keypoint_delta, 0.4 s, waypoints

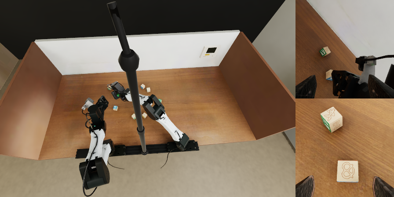R -261 921 621, -42 69 59, 81 0 58, 62. L -329 784 463, -18 25 95, 62 -72 31, 61. Camera 995, 0 86 52, 100 0 0

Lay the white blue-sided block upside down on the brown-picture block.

R491551522496502498505502502 L500500500503497501497503499
